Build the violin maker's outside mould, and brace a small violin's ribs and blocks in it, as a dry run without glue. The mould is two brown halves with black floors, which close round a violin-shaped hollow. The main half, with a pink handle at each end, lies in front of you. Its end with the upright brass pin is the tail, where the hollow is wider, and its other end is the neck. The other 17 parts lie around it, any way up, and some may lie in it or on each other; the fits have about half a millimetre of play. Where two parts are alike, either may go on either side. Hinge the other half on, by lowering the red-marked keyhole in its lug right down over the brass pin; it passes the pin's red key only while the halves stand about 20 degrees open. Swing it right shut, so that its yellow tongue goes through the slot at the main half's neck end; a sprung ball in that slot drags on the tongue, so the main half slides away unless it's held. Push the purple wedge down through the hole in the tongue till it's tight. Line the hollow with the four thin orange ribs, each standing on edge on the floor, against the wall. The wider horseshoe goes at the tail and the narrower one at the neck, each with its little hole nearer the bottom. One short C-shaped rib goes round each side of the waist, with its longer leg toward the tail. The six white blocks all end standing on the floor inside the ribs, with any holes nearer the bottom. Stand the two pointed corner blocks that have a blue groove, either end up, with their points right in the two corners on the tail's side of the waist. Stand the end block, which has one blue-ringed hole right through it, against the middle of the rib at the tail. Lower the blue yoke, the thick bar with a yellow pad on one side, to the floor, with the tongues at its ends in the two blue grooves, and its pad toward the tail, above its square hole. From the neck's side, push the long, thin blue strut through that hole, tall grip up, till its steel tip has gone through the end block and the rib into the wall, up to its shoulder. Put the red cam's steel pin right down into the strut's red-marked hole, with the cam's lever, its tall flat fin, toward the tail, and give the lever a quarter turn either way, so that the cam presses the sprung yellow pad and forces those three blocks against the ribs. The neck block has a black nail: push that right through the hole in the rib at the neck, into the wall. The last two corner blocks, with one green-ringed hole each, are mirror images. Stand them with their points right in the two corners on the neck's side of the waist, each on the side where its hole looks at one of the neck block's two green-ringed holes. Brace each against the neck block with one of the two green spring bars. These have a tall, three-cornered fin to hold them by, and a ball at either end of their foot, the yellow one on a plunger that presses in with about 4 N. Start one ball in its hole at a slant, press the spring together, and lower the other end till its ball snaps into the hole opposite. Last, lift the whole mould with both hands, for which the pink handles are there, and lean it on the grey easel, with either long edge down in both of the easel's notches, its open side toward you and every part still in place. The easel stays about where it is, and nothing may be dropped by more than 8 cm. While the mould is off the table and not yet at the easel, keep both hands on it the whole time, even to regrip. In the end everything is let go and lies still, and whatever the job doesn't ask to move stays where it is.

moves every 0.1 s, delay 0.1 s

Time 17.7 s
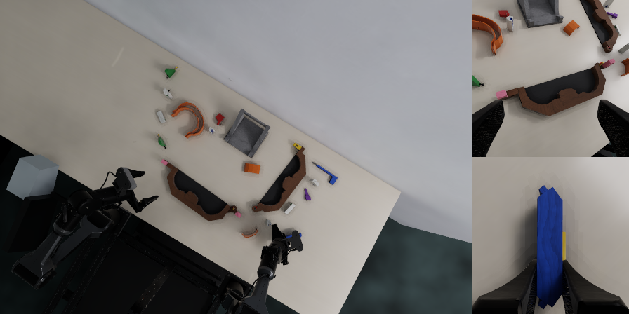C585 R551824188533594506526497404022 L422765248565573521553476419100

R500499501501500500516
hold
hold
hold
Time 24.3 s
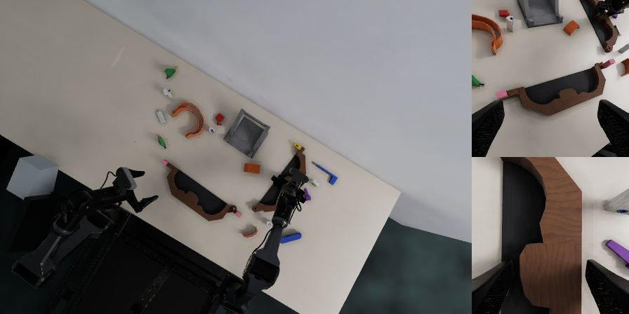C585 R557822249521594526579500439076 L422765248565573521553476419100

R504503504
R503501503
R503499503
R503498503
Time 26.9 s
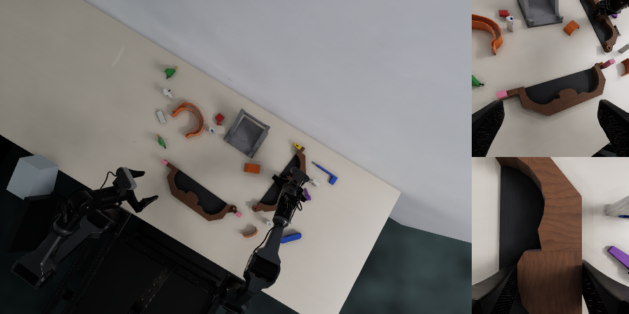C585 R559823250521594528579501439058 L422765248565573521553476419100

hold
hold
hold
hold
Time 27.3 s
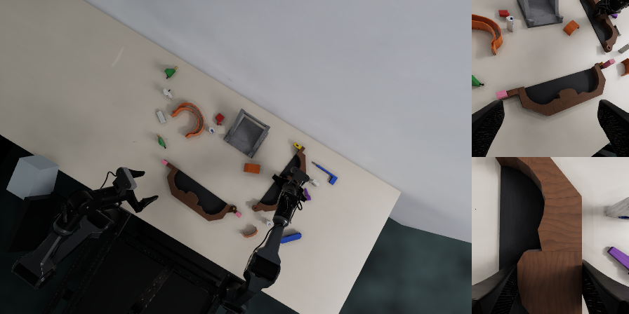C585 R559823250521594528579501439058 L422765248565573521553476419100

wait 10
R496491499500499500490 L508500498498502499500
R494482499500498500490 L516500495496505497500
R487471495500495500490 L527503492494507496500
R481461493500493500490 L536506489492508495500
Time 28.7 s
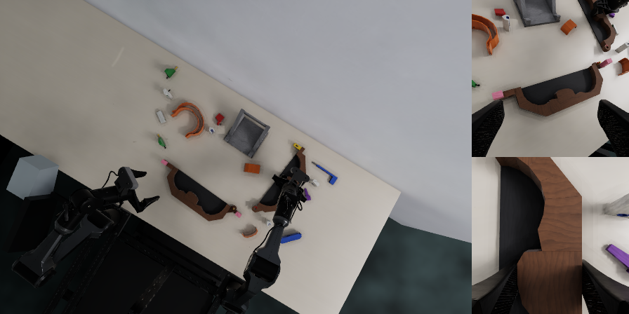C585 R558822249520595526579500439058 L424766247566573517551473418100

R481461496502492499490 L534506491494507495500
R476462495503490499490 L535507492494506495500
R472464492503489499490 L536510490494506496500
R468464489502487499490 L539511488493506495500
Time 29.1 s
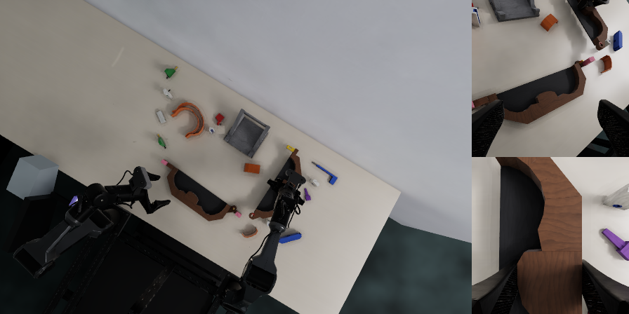C585 R552812245517595525584499446058 L435770243569572504543463418100

R476472494503490499490 L529507492495504496500
R475474494503489499490 L529509491496503497500
R471475492503488499490 L531513488495503498500
R465473488502485500490 L535517485494504498500
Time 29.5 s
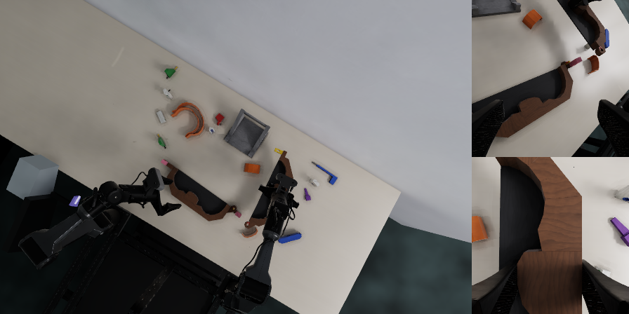C585 R543805241514595526590499456058 L445774239571570494538456419100

R473477493503488500490 L526512490496502498500
R473479495503488500490 L525514488496502499500
R471481496504487499490 L527517485496502499500
R466481494503485499490 L530522482495502500500
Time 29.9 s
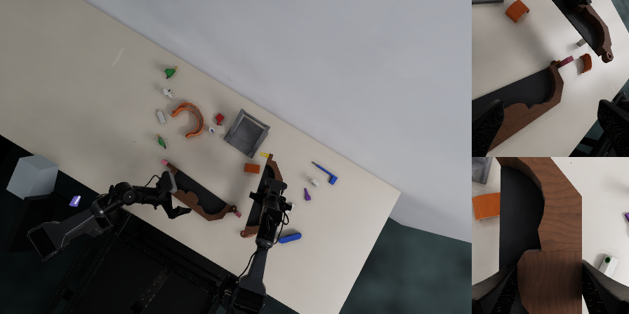C585 R534800238509596527595499469058 L453779235571570487535450420100

R461481498503482500490 L530526481496502501500
R459482502503481500490 L529528481496501501500
R465485504503483500490 L524524484498501501500
R464487509504482500490 L520521488499500501500
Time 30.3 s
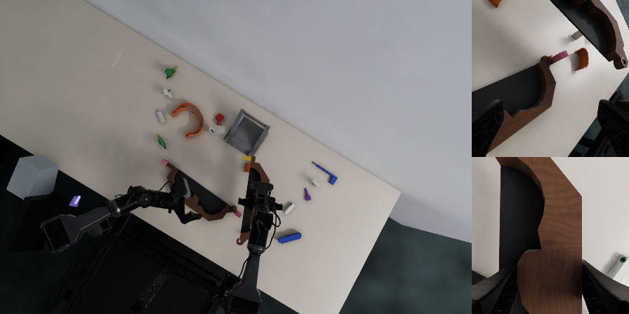C585 R522796236504596528599500488058 L462788228568570481534446423100

R462489514504481500490 L518519490
R469489514504485500490 L514514494
R468490521504484500490 L508508497
R468494527504483501490 L504502500
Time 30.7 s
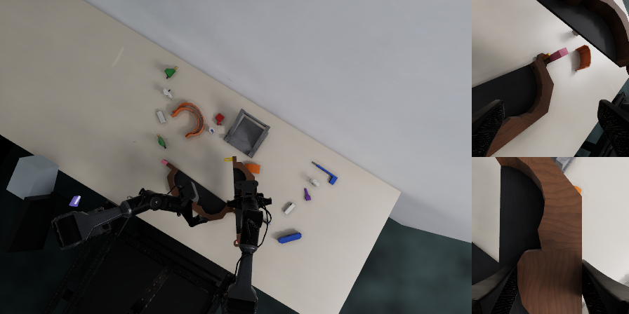C585 R511794239498596529600500507058 L467794224567571480535446424100

R471496526504484501490 L502500500
R470499529504484501490
R469500532504484501490
R469501534504484501490
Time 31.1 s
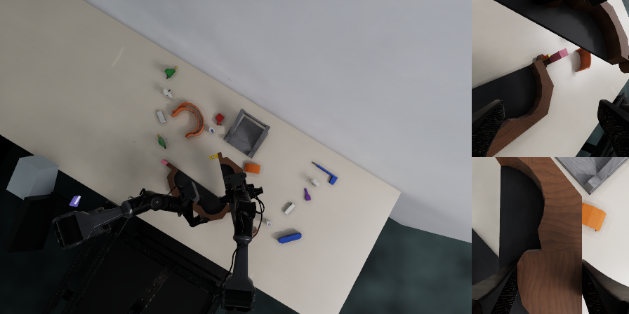C585 R502795247492596528597501524058 L467795224568571480535446424100

R468505534504484501490
R469508534504485501490
R469511534504485501490
R477506526504489501490
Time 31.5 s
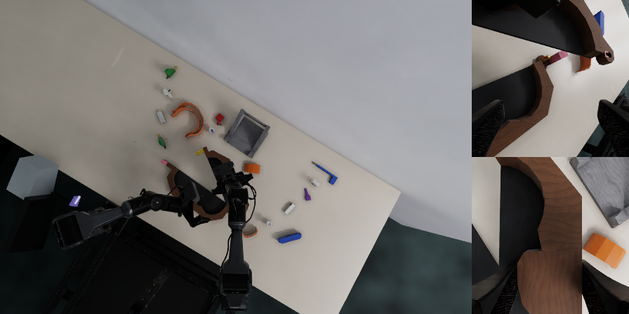C585 R492800257487595527591501541058 L468795224568571481534446423100

R480508522504491501490
R482509520504492501490
R482510521505492501490
R484509520505493501490
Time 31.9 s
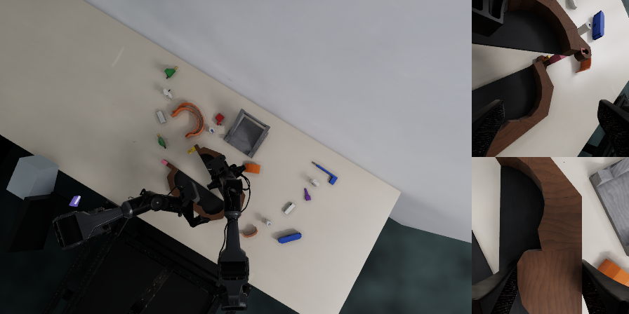C585 R486806262484596525586501550058 L468795224568571481534446423100

R486504518505494502490
R490501515506496502490
R493500513506498502490
R494500512505499501490
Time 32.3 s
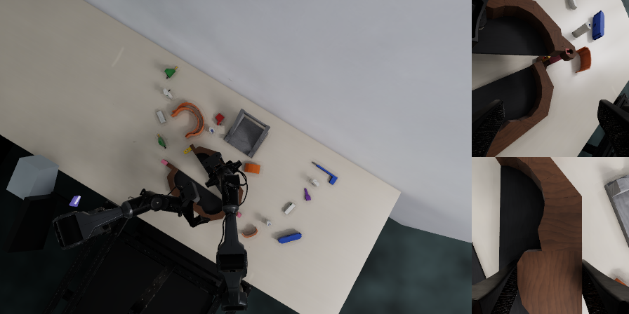C585 R483811265482595524583502556058 L468795224568571481534446423100

R495501511505499501490
R494501510505499501490
R495500511505499501490
R495499510505499501490
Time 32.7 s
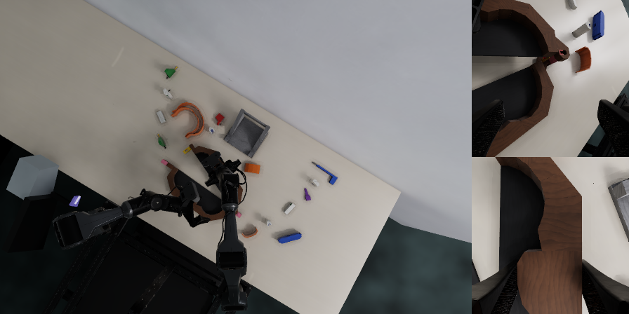C585 R482813266481595524582502557058 L468795224568571481534446423100

R495498508504500501490
R496494508505500501490
R496492508505500501490
R497492508505500501490
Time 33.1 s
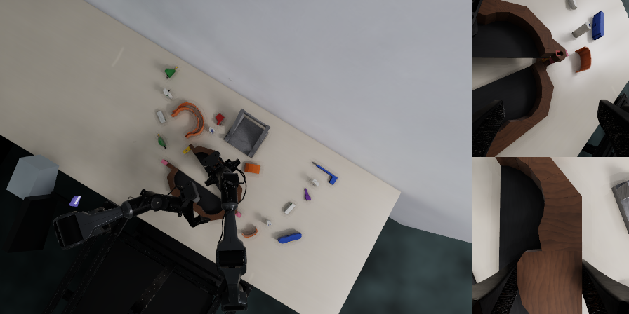C585 R482815266481595524582502557058 L468795224568571481534446423100

R497492507504500501490
R497492507504500501490
R497492507504500502490
R497492507504500502490
R497492507504500501490
R497492507504500501490
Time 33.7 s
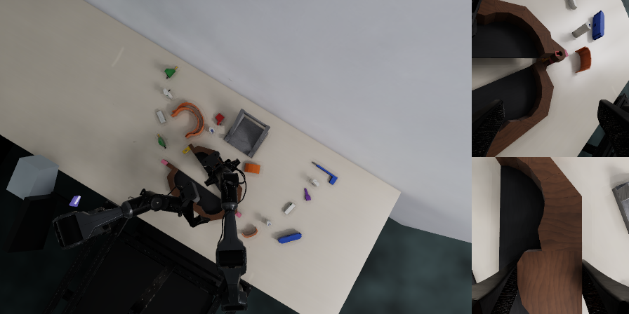C585 R482815266481595524582502557058 L468795224568571481534446423100

R498492507504500501490
R498492507504500501490
R498492507505500501490
R498491507505500501490
R498492507504501501490
R498491507504501501490
R498491507504501501490
R498491507504500501490
R498491507505500501490
R498491507504500501490
R498491507504501501490
R498491507504501501490
R498491507504501501490
R498491507504500501490
R499492507504500501490
R499492508504501501490
R499492508504501501490
R498492508504501501490
R498492507504501501490
R498492507504501501490
R499492507504500501490
R499492507504500501490
R499492507504501501490
R498492507504501501490
R498492507504501501490
R498492507504500501490
R498492507504500501490
R499492507504501501490
R499492507504501501490
R499492507504501501490
R498492507504501501490
R498492507504500501490
R499493506504500501490
R499493506504501501490
R499493506504501501490
R499493506504501501490
R499493506503501501490
R498494506503500501490
R498494506503500501490
R499494505503500501490
R499495504
R499495504
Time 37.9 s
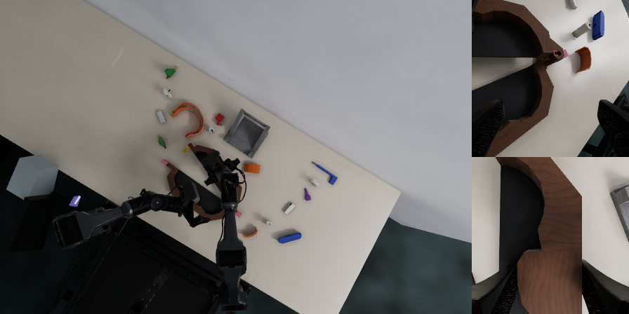C585 R481815267480595525582502557058 L468795224568571481534446423100

R499495504
R499496503
R499495504
R499494506
R499493507503500500490
R500494507503500500490
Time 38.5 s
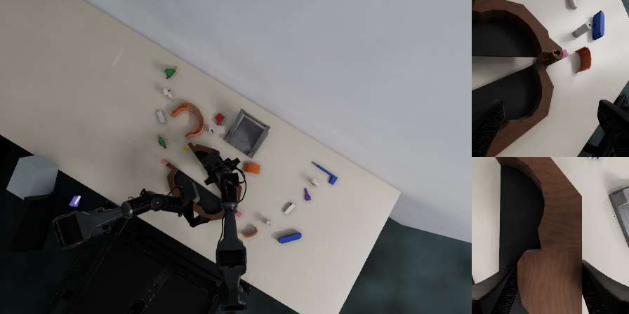C585 R481814268480594526582501557058 L468795224568571481534446423100

R500496504
R500497503
R500497503
R500497503
R500497503
R500497503
R500497503
R500497503
R500498503
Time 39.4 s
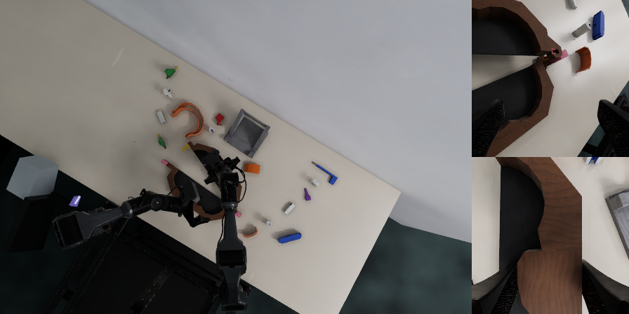C585 R481813269480594527582501557058 L468795224568571481534446423100

R500498502
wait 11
R500501499
R501504497
R501505496
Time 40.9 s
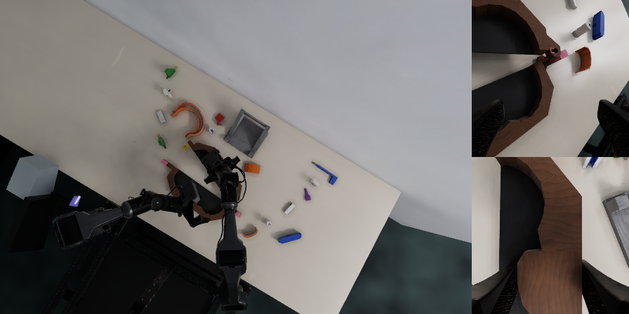C585 R481813270480594528582500557058 L468795224568571481534446423100

R501504496
R501501497
R500499498
R500498498
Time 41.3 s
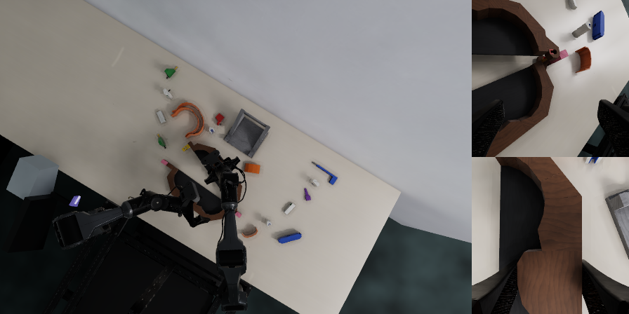C585 R481814269481594528582500558058 L468795224568571481534446423100

R501499498
R501499498
R501498498
R501498498
R500498498
R501498498
R501499498
R501498498
R501498498
R501498498
R501498498
R501498498
R501499498
R501499498
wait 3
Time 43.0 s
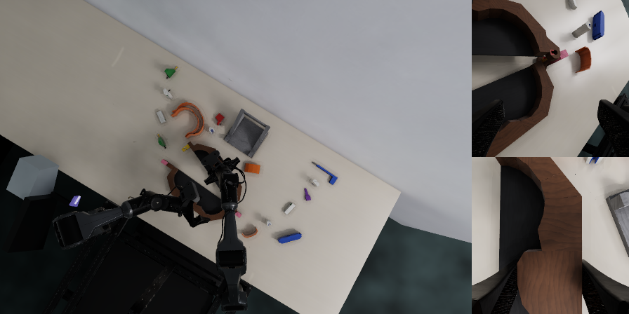C585 R481814269480594528582500558058 L468795224568571481534446423100

hold
R501502500
R501505500
R501505500
R500505500
R498504501
R496503502
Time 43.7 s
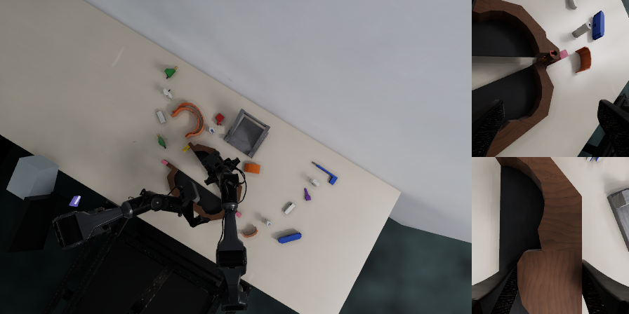C585 R481815268480594528582500557058 L468795224568571481534446423100

R497503501
R497503500
R499503500
R501504499
R501504499
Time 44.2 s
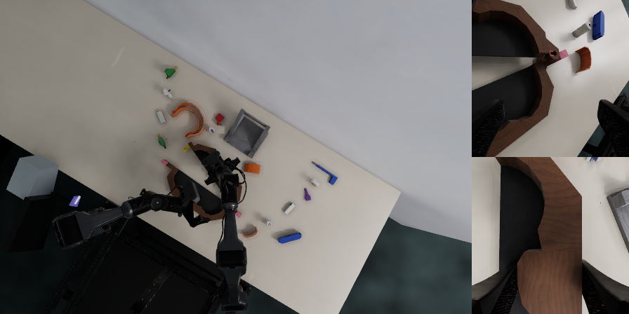C585 R481815268480594528582500557058 L468795224568571481534446423100

R501504500
R501503502
R501503503
R499503503
R497503503
R496503502
R496504501
R498504501
R501505501
R500505501
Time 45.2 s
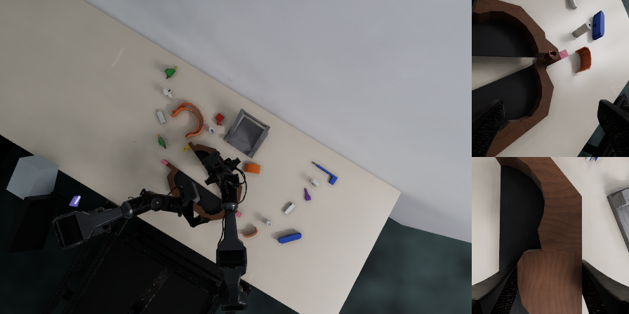C585 R482816268480594529582500557058 L468795224568571481534446423100

R500505501
R500505500
R500505500
R500505500
R500505500
R500505500
R500505500
R498504500
R496503499
R496503499
R496503499
R496503499
R496503500
R497503500
R497503500
R499504500
R501504500
R501504500
R500504500
R500504500
R500504500
R500504500
R500504500
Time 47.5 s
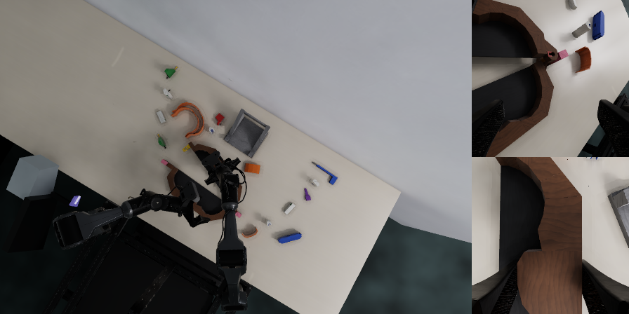C585 R482816269480594529582500557058 L468795224568571481534446423100

R500503500
hold
hold
R498502500
R497502499
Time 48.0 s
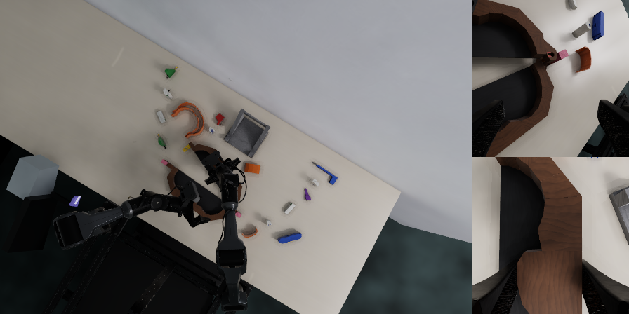C585 R482817269480594528582500557058 L468795224568571481534446423100

R497503499
R497504500
R497505500
R497506500
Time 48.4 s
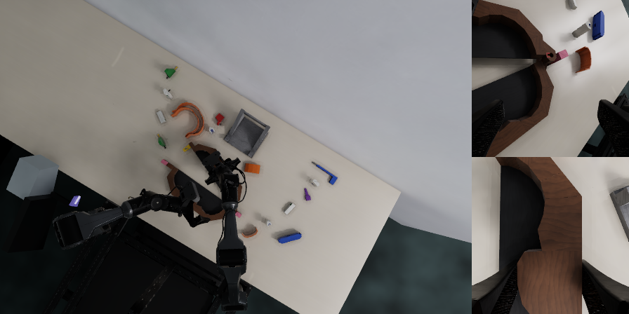C585 R482818269480594529582500557058 L468795224568571481534446423100

R497507499
R497507499
R497508499
R497508500
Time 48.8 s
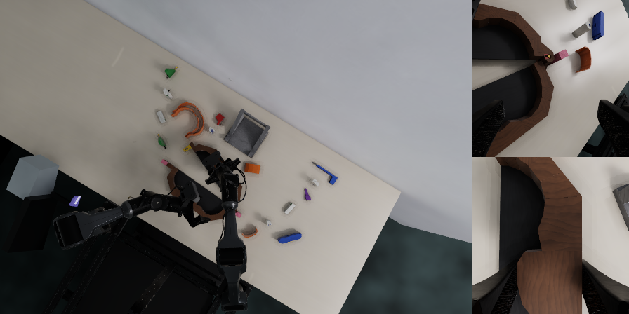C585 R482820269481594529582500557058 L468795224568571481534446423100

R497507500
R497507500
R497506499
R497505499
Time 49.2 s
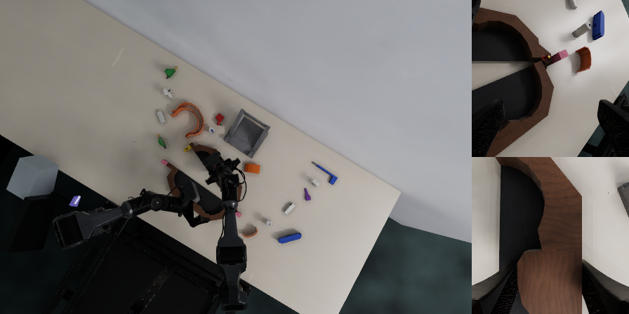C585 R482822269480594529582500557058 L468795224568571481534446423100

R497504499
R497504500
R497504500
R497504500
R497504500
R497504500
R498504500
R498503500
R499503500
R499503500
R499503500 L497500497504506500500
R499503500 L494499495509513500500
R499503500 L492500493514518500500
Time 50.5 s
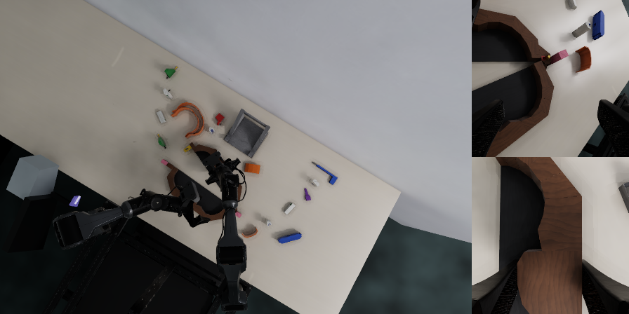C585 R482823269480594529582500557058 L468795224568571481533447422100

R499503500 L492500491516521501500
R499503500 L492499491517522500500
R500503500 L493498491516523500500
R500502500 L493497492516523499460
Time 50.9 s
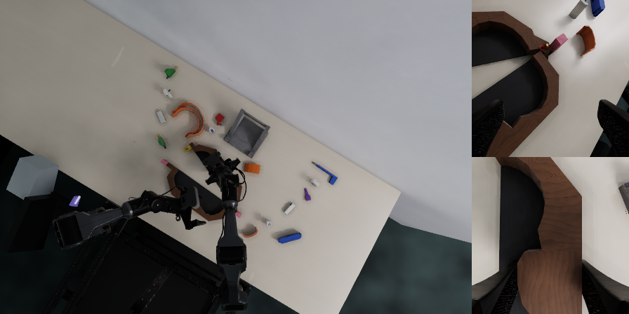C585 R482823269480594529582500557058 L465797222562576479517461409100

R500502500 L493497493516523499460
R500503500 L493498494517523499460
R500502500 L493498495517523500460
R500502500 L493499496516523500460
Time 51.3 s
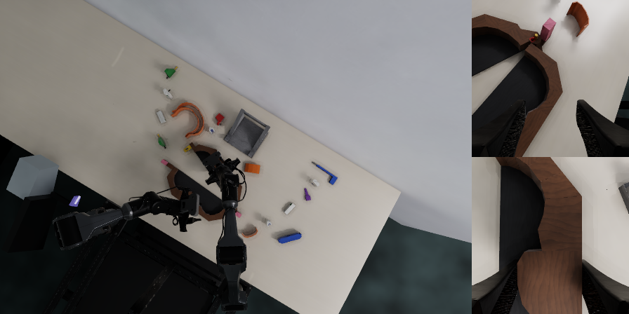C585 R482823269480594529582500557058 L462798220556580478495477403047

R500502500 L493499497516523500462
R500503500 L493499498516523500478
R500503500 L493500498516523500500
R500502500 L492501499516523501500
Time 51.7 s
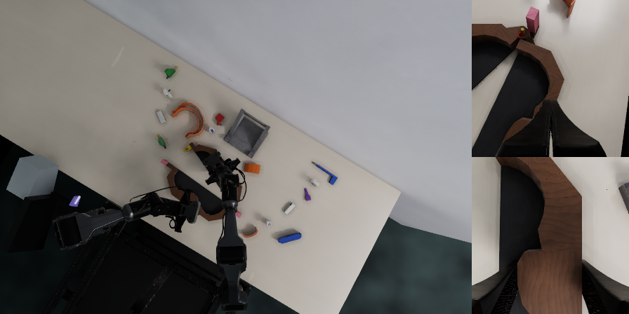C585 R482823269480594529582500557058 L460800220550584479472493404000

R500502500 L492501500515522501500
R500503500 L492501501515522501500
R500503500 L492501502515522501500
R500502500 L492502503515523501500
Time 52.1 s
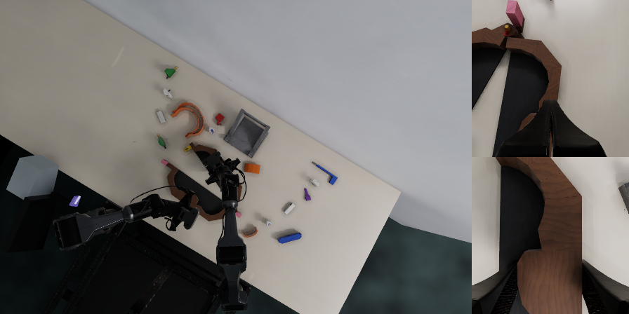C585 R482823269480594529582500557058 L457802219544588481450506413000

R500502500 L492502503515523502500
R500502500 L493502504515523502500
R500502500 L493502505515523503500
R500502500 L493503506515523503500
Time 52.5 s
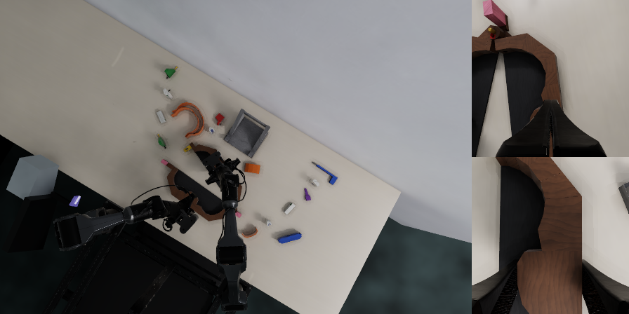C585 R482823269480594529582500557058 L455803220538591485431518430000

R500503500 L492504507515522503500
R500502500 L492505508515522504500
R500503500 L493505509515522504500
R500502500 L493505509515522505500
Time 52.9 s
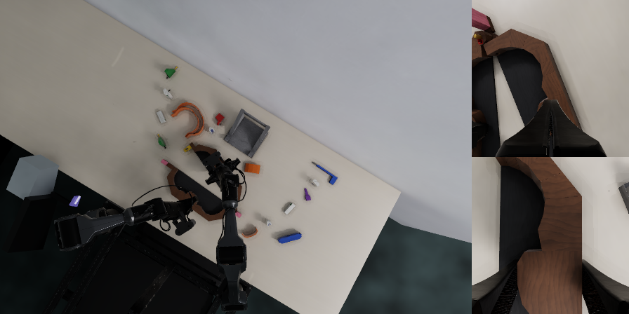C585 R482823269480594529582500557058 L452804222533594491416525451000

R500502500 L493505510515522505500
R500502500 L494505510515522505500
R500503500 L494505511515523505500
R500503500 L495505511514523505500
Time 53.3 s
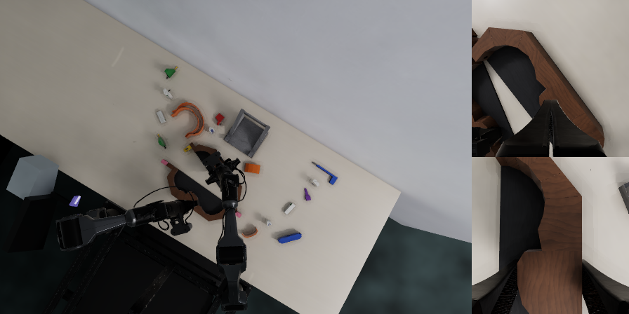C585 R482823269480594529582500557058 L450806224528596498407526473000

R500502500 L495505512514523505500
R500503500 L495506512514522506500
R500502500 L496507513514522506500
R499502500 L496509513514522506500
